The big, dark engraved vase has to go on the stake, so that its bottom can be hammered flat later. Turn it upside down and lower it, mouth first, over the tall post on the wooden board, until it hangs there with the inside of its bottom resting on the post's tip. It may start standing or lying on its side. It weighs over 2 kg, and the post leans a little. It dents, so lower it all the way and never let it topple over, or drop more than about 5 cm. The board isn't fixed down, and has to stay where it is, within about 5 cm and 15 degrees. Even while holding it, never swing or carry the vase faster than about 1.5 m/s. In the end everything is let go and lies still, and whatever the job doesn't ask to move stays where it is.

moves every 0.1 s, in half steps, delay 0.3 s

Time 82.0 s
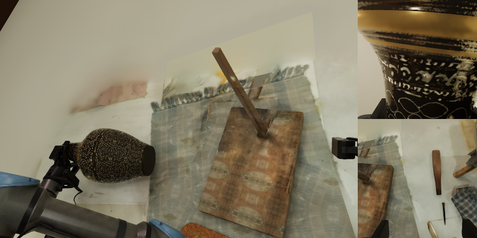C553 R533630300510588546597501477088 L286708374514529595491595472087

hold
L501502502499500498500
L503502503498500496500
L503502503499500494500
L505500502
L504498500500498496500
L504500500498498496500
L504502498498498495500
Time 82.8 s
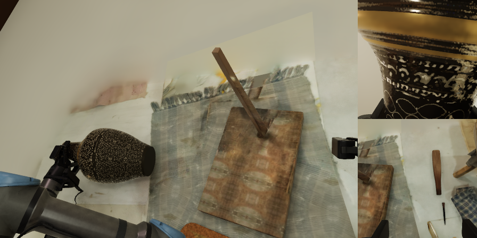C553 R533630300510588546597501477088 L286709375514530594493595471087

hold
L504500500500498496500
L500500500500500500500
hold
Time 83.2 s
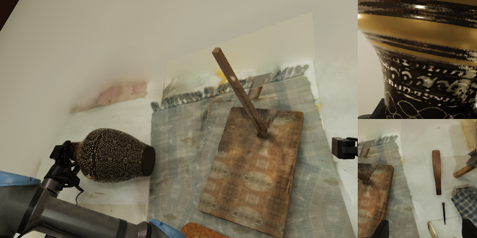C553 R533630300510588546597501477088 L287709375514530594496595470088

hold
L500498500
hold
L500498500499500498460
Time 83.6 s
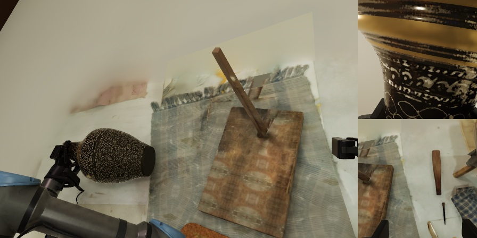C553 R533630300510588546597501477088 L287709375514530594496595470088

L500498500500500500460
L500498500500500500460
hold
hold
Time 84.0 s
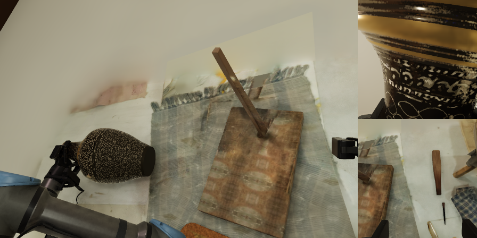C553 R533630300510588546597501477088 L287709375514530594497595470087

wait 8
L501498502
L502498504500502500490
L504498509500506500490
L505498515500510500490
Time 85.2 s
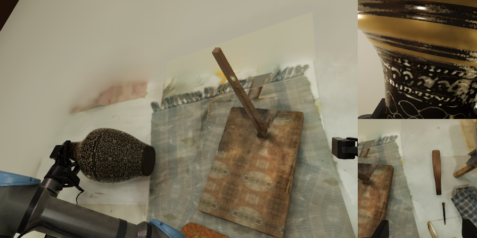C553 R533630300510588546597501477087 L287709375514530594497595470087

L508498523501514502490
L511498526503516501490
L512498527503520501490
L514498527504520498490
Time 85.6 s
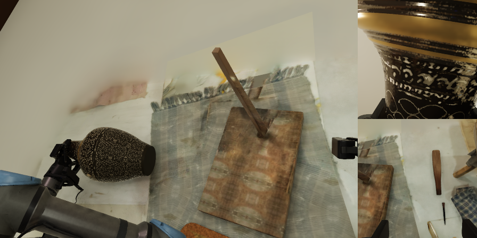C553 R533630300510588546597501477087 L288709377518530594496595470087

L508498518503514501490
L510498517503514501490
L510498517503514501490
L509498516503512501490
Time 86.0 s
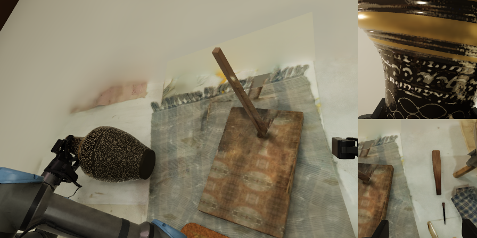C553 R533630300510588546597501477087 L290709382530528591493596473087

L508498514504512500490
L508498514504512498490
L508498514504512500490
L507498510504510498490
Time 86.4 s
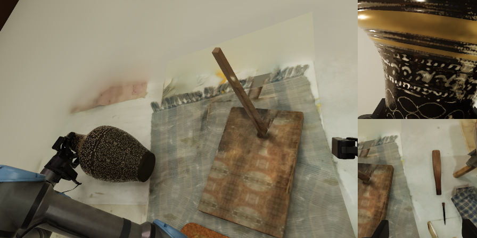C553 R533630300510588546597501477087 L292709384536527589491596474087

L509498511504512500490
L507498510504510498490
L507498510504510500490
L506498508504510498490
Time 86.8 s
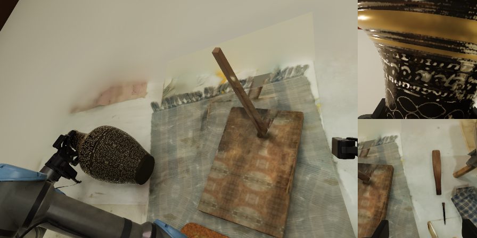C553 R533630300510588546597501477087 L293709386544524587491597478087

L507498510504510500490
L508500507504508498490
L506500508505508498490
L505502506505508498490
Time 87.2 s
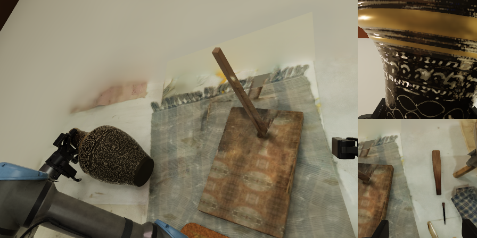C553 R533630300510588546597501477087 L295708388549522584491598480087

L505502506505508498490
L506502504504508498490
L506502504503508497490
L503504503504506498490
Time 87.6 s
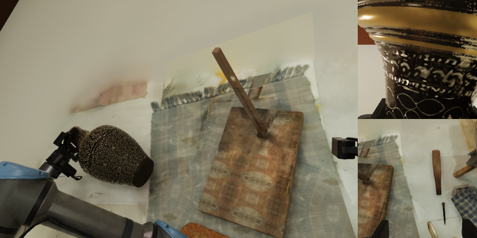C553 R533630300510588546597501477087 L296708389553519583491598483087

L503504503503506497490
L504504505505506498490
L503504503505506496490
L503502503506508495490
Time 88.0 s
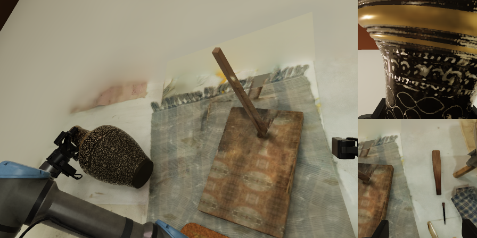C553 R533630300510588546597501477087 L297707389557516581492599486087

L504502500506510495490
L504502500508510494490
L504502498508508494490
L501504497509506491490
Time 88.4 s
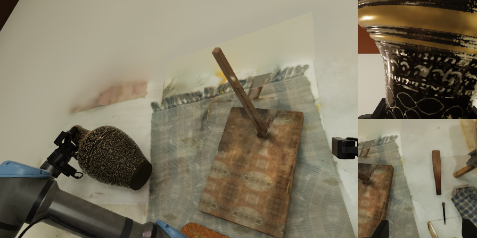C553 R533630300510588546597501477087 L297707390561511578495599490087

L500502496507506492490
L498504496507504492490
L498504495506504495490
L498504495505502496490
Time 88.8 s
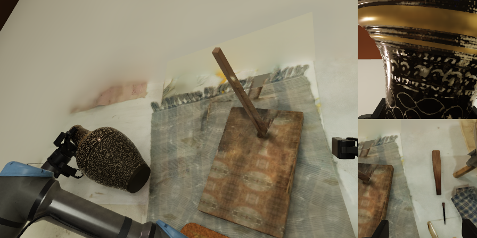C553 R533630300510588546597501477087 L297706390564504576499600495087

L498504496
L499504498
L501504497
L501504497
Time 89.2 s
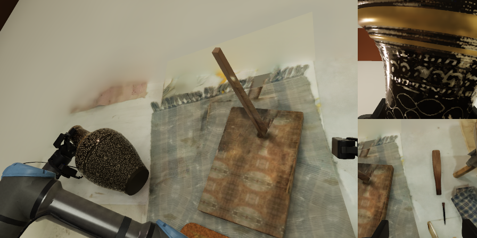C553 R533630300510588546597501477087 L297706389566500575502600499087

L501504497
L502504499
L502504499
L502504499
L502504499
L502504499500502500514
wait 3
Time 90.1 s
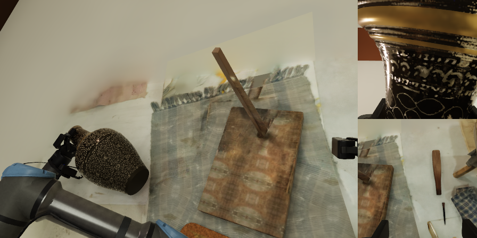C553 R533630300510588546597501477087 L297706389566500575502600499087

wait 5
L500504500504500505500
L500504500509500511500
L503504501511500510500
L503504503509500509500
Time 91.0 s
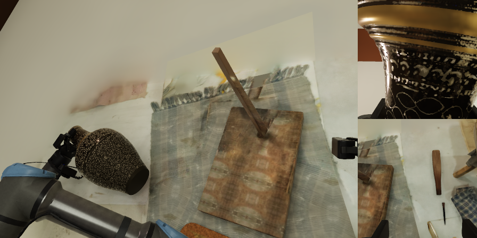C553 R533630300510588546597501477087 L297706389566500575502600499087

L504504505505500506500
L506504504
L500500500500500500500
L500500500
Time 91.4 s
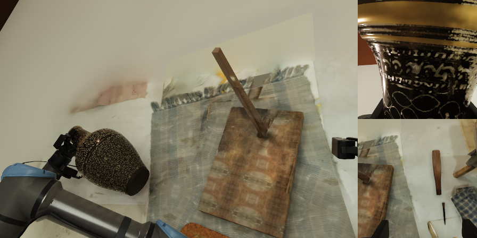C553 R533630300510588546597501477087 L297706389566499575496600504088

L496494500
hold
hold
hold
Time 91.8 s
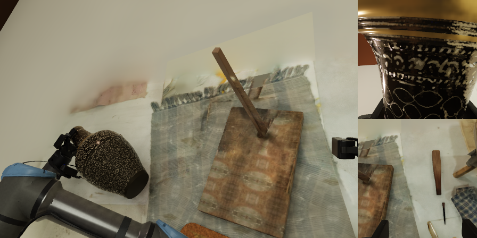C553 R533630300510588546597501477087 L297706389566499575496600504087

hold
hold
hold
hold
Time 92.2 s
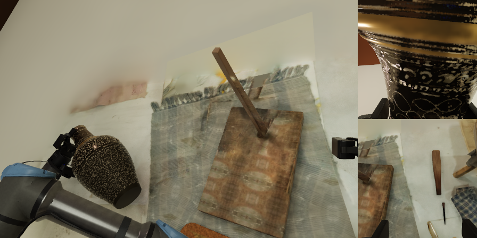C553 R533630300510588546597501477087 L297706389566499575496600504087

hold
hold
L503500501499502498500
L506500504499504498500
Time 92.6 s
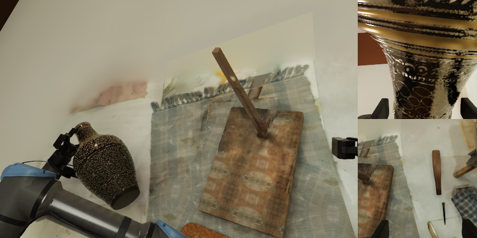C553 R533630300510588546597501477087 L297706389566499575496600504087

L513500505499510498500
L516500506500512500500
L513500505500510500500
L511500504497508499500
L511502504497508499500
L512502503499508498500
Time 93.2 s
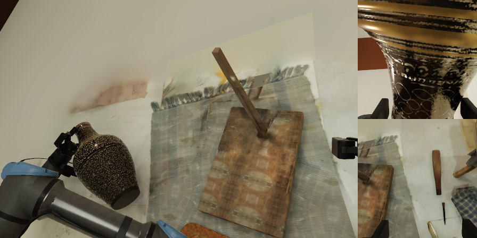C553 R533630300510588546597501477087 L298706390570499572497600504087

L511502504500506500500
L510500502500506500500
L510500502500508500500
L509498500500508500500
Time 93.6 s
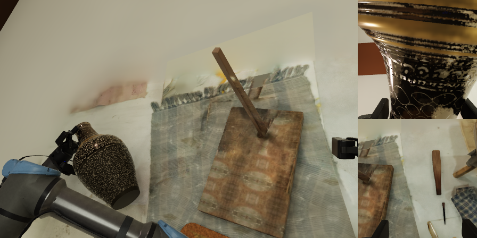C553 R533630300510588546597501477087 L301706391573499568498600504087

L509500500499506498500
L507500501497506499500
L505500502
L505502502500504500500
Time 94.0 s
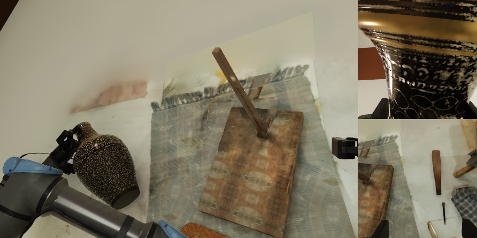C553 R533630300510588546597501477087 L302706391576499565498600504087

L506502499500504500500
L506500499
L506500499500506500500
L507500501
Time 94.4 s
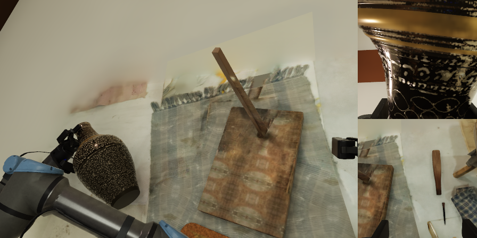C553 R533630300510588546597501477087 L303706391577499563498600503087

L507500501500506500500
L506500499
L504498500500506500500
L506500499
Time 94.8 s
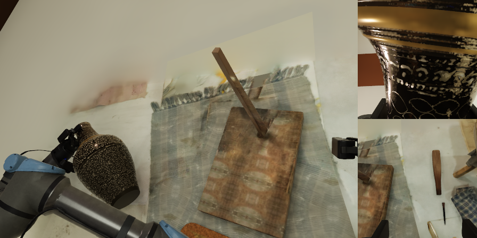C553 R533630300510588546597501477087 L304706391579499561498600503087

L506500499500504500500
L505502498
hold
hold
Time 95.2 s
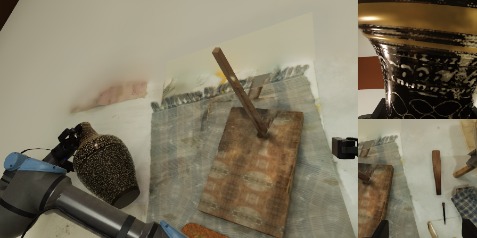C553 R533630300510588546597501477087 L305707391581499559499600503087

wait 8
L503498501497502499500
hold
L502498499497502497500
L501498497497500497500
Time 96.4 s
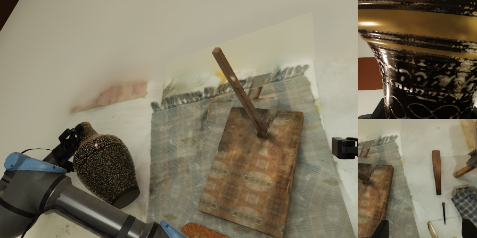C553 R533630300510588546597501477087 L305707391581499558499600503087

hold
L501502497497500497500
L499500498497500497500
L501500497494500496500
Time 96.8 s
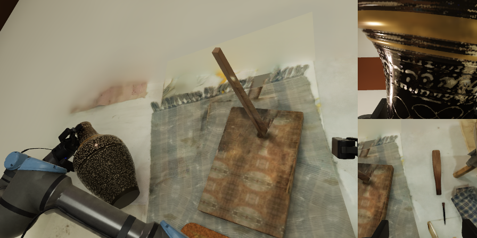C553 R533630300510588546597501477087 L306706391582499557500600500087

L500502496
L500500496497500497500
L500500496497500497500
hold
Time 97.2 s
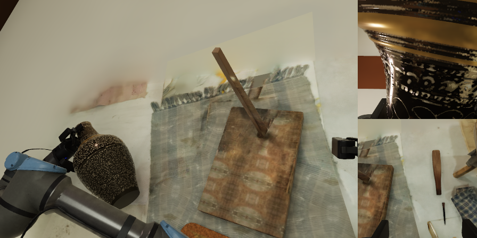C553 R533630300510588546597501477087 L306706391582500557502600498087

L501500497497500497500
L501500497497500497500
L500500496494500496500
L500500496
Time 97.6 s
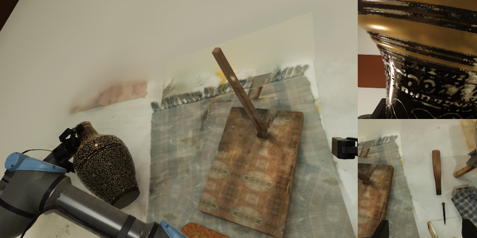C553 R533630300510588546597501477087 L306706390582499557503600496087

L501500497497500497500
L500500500500500500500
hold
hold
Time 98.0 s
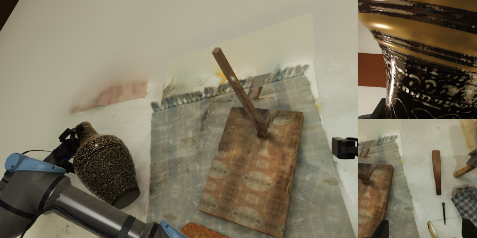C553 R533630300510588546597501477087 L306707390582500557505600493088

hold
L500500500500500500460
L500500500500500500460
L500500500500500500460
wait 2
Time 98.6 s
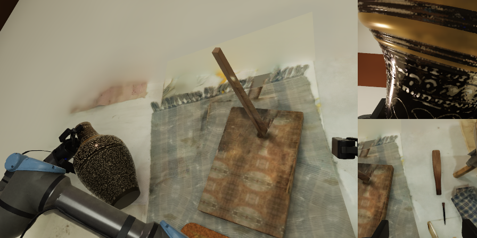C553 R533630300510588546597501477087 L307706390582500557505600493088

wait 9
L500498500
L500496500
L500494500
L500490500
L500486500
L503482501
L504480500497500497490
L513478501494500496490
L518478501490500493490
L528482503490500492490
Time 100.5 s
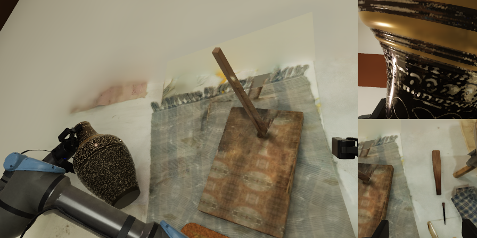C553 R533630300510588546597501477087 L307705390582500557504600494088

L529484502487500491490
L528488503487500491490
L528488503487500491490
L528490505487500491490
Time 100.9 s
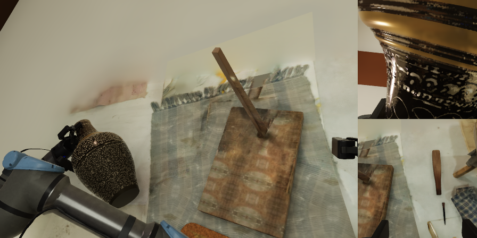C553 R533630300510588546597501477087 L310702390582500557508599489088

L534490502486500489490
L534490502486500489490
L522492501490500493490
L523492503490500493490
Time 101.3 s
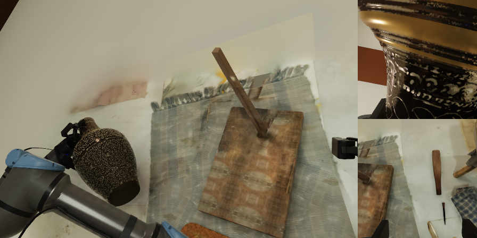C553 R533630300510588546597501477087 L315701391582500557513597482088

L525490502490500493490
L536488501486500489490
L534488502487500491490
L534490502487500491490
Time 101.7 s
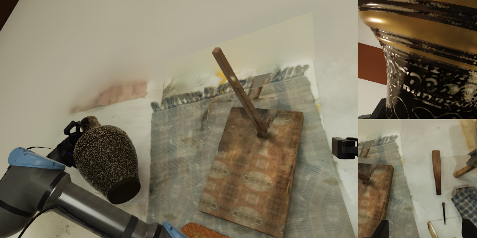C553 R533630300510588546597501477087 L319700391582500557517596476088

L532490503487500491490
L534488502486500489490
L532486503487500491490
L534486502487500491490
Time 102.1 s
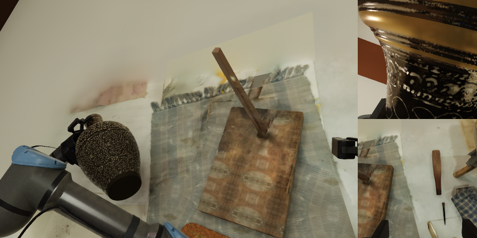C553 R533630300510588546597501477087 L325699391582500557522593469088

L534486502488500492490
L534486502487500491490
L534486502487502491490
L529488500490502492490
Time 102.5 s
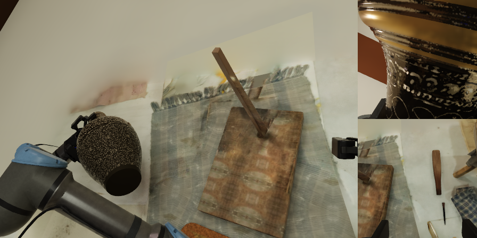C553 R533630300510588546597501477087 L332697392582500557527588461088

L529486500490502493490
L529484500490500493490
L531482501488500492490
L531484501488500492490
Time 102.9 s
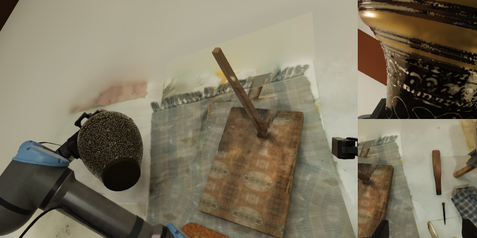C553 R533630300510588546597501477087 L337695392583500556530585456088

L531484501490502492490
L531482501490502492490
L530482499490502492490
L526484499490500493490
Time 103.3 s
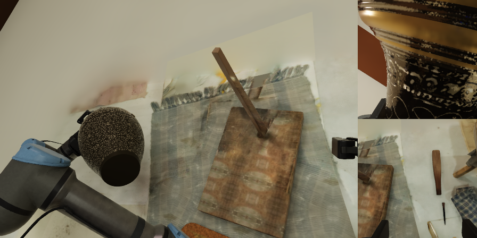C553 R533630300510588546597501477087 L342693392583500556533581451088

L555468500484504490490
L585448499476506485490
L608426497469508481490
L603422495470508483490
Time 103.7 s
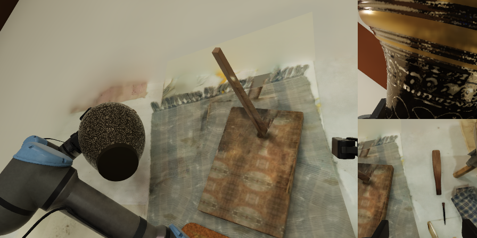C553 R533630300510588546597501477087 L348690393584500555536576446088

L598418493476510485490
L597416491476510486490
L595414488479510488490
L593412487479512488490
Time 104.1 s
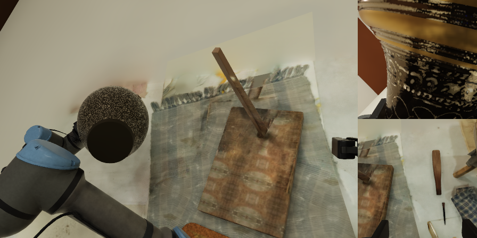C553 R533630300510588546597501477087 L364678392586500551539563433088

L589410484482514490490
L587408485483514492490
L588408480484514494490
L588408480483514492490
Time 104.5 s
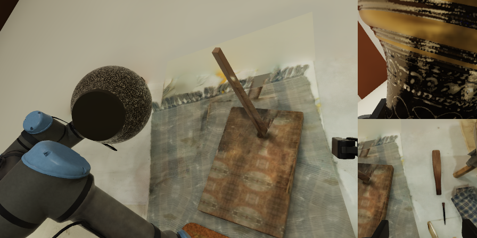C553 R533630300510588546597501477087 L383661390590500543538550422088

L587408478484516494490
L589406478485516496490
L588408476485518496490
L590408475487518495490
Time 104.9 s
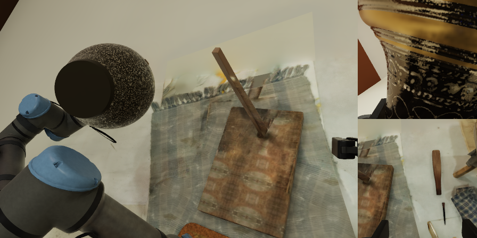C553 R533630300510588546597501477087 L397647387593500536533542415088

L589412473487518495490
L591412472486518498490
L594418471484520498490
L596420470483522497490
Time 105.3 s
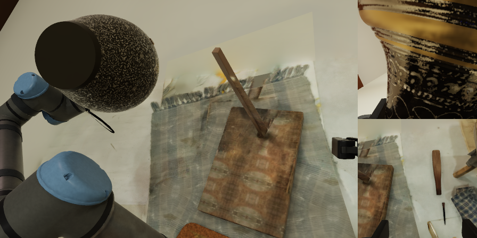C553 R533630300510588546597501477087 L413630383597500525524533409088

L602426467483524497490
L602430467481524497490
L577456476487518499490
L548476485491510500490
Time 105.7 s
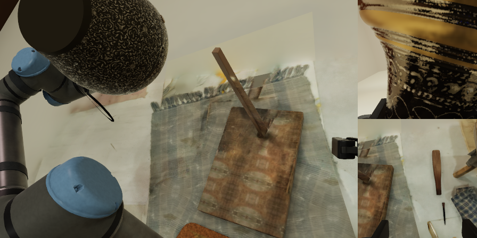C553 R533630300510588546597501477087 L430615378599500513512525404088

L527490492493506499490
L530488493491506500490
L530488493493508499490
L532488492494508501490
